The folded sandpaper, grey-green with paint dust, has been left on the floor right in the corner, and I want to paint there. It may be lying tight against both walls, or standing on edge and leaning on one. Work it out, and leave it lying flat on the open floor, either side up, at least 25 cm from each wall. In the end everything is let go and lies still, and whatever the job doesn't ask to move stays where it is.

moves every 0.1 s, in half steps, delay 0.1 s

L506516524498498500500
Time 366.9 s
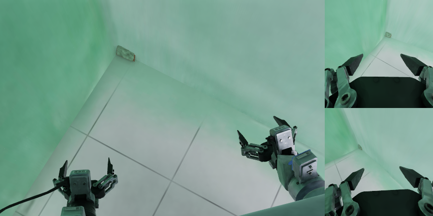C574 R554744313470558576593500537102e612667179 L450742289493556582600502507101e461670142

L514532549496494499500
L519536565497492497500
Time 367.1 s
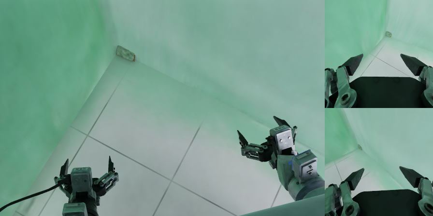C574 R554744313470558576593500537102e612667179 L451746293491558581600502509101e462674146

L512522540e474538539
L511522540498496500500e465534541
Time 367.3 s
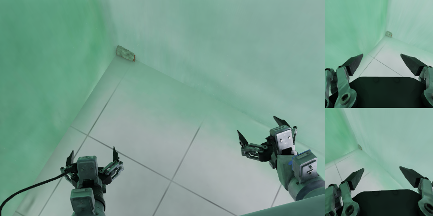C574 R554744313470558576593500537102e612667179 L453748298490558581599500512101e461679150

L514534551496496501500
L523538564495494497500
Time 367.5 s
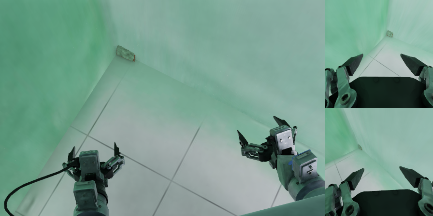C574 R554744313470558576593500537102e612667179 L454751303489560579599501513101e460683155

L512524540e485532544
L511524540498496500500e474530545
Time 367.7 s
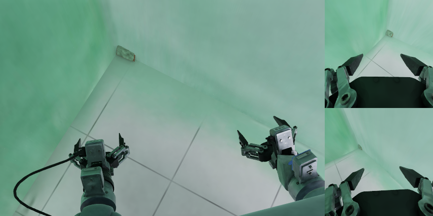C574 R554744313470558576593500537102e612667179 L455754307488561578599500515101e460687160

L512534550496496501500
L521540563494494499500
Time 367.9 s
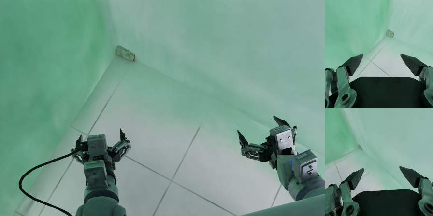C574 R554744313470558576593500537102e612667179 L456757312486562577599501517101e459691166

L512524540
L512526540498496500500e475522549
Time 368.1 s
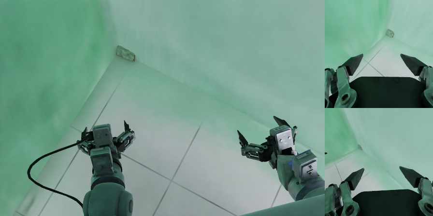C574 R554744313470558576593500537102e612667179 L458760317485563576598500519101e460694172

L512536549496494499500e471528565
L517538564496494499500
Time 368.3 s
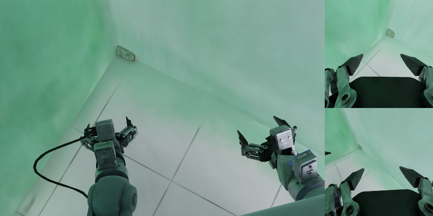C574 R554744313470558576593500537102e612667179 L459763320484564575598500521101e459696176

L513524538
L513526538496496499500e482516553
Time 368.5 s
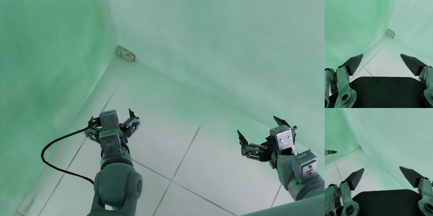C574 R554744313470558576593500537102e612667179 L460766326483565574597500523101e459699182

L512536549494494499500e478518571
L514536566496496501500
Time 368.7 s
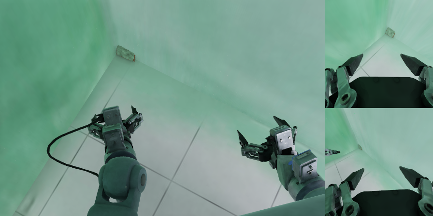C574 R554744313470558576593500537102e612667179 L461769329482566573597499525101e458700188

L511526540
L511528538496496499500
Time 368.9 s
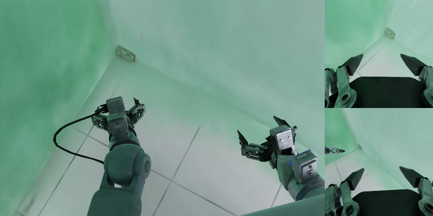C574 R554744313470558576593500537102e612667179 L463772335481567572597500526101e458702195

L512536549494492499500e490508574
L517538562494492499500e487508592
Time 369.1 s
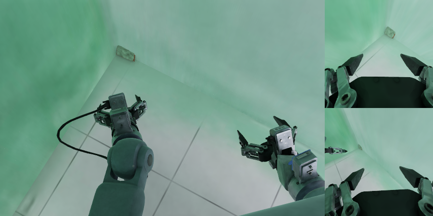C574 R554744313470558576593500537102e612667179 L464775339480569570596499528101e459703200

L506522541
L509526537498496500500
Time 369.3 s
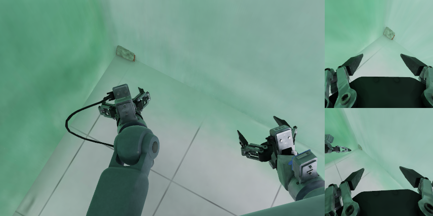C574 R554744313470558576593500537102e612667179 L466778346478570568595500530101e459704209

L514536549496494499500e502498575
L517538556494494499500e496494588
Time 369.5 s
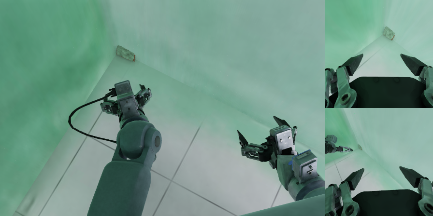C574 R554744313470558576593500537102e612667179 L467781348478570567595499532101e459704213

L504524540
L507522531498496501500
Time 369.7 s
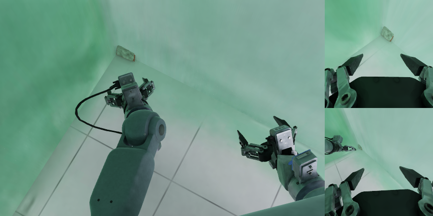C574 R554744313470558576593500537102e612667179 L468783354477571566594499534101e459704221

L507522529496496499500
L509518529e490490555
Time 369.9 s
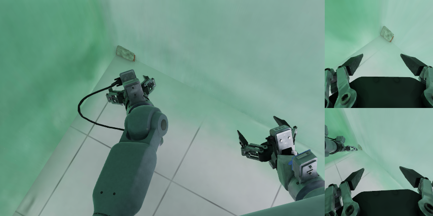C574 R554744313470558576593500537102e612667179 L470786357476572565594500535101e460703227

L502516523498496500500e479488550
L497514520
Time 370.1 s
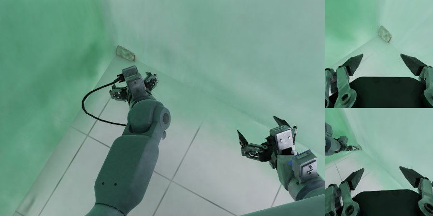C574 R554744313470558576593500537102e612667179 L470788360476573564593499537101e459702231

L502510515
L503508513498498500500
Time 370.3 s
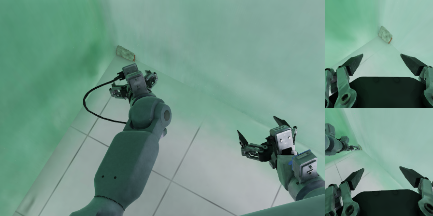C574 R554744313470558576593500537102e612667179 L470789361475573564593500537101e459701234

L505508514e488490532
L504506516e483488535
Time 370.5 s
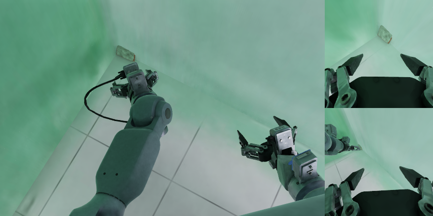C574 R554744313470558576593500537102e612667179 L471790362475574563593499538101e459701236

L497506514
L497506505
